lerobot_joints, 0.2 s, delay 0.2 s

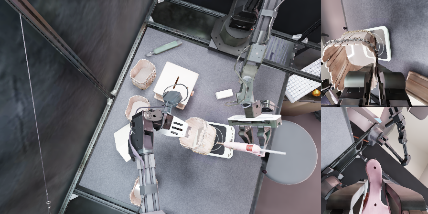R joints 6 -1 23 99 26 125, -149 43 277, -53 79 -31, -61 -10 78, 22. L joints 28 19 -5 -40 89 33, 75 54 184, -64 -16 -75, 76 -3 -65, 2. Camera 135 148 914, 7 -20 -98, -94 -35 0
{"right_j1.pos": 6.1, "right_j2.pos": -1.0, "right_j3.pos": 23.2, "right_j4.pos": 98.7, "right_j5.pos": 26.1, "right_j6.pos": 125.4, "right_grip.pos": 41, "left_j1.pos": 28.2, "left_j2.pos": 19.2, "left_j3.pos": -4.8, "left_j4.pos": -39.6, "left_j5.pos": 89.0, "left_j6.pos": 33.5, "left_grip.pos": 4}

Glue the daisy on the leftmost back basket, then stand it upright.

{"right_j1.pos": 4.7, "right_j2.pos": 0.6, "right_j3.pos": 23.9, "right_j4.pos": 100.2, "right_j5.pos": 27.5, "right_j6.pos": 123.3, "right_grip.pos": 0, "left_j1.pos": 26.4, "left_j2.pos": 20.7, "left_j3.pos": -7.2, "left_j4.pos": -40.3, "left_j5.pos": 88.1, "left_j6.pos": 33.3, "left_grip.pos": 0}
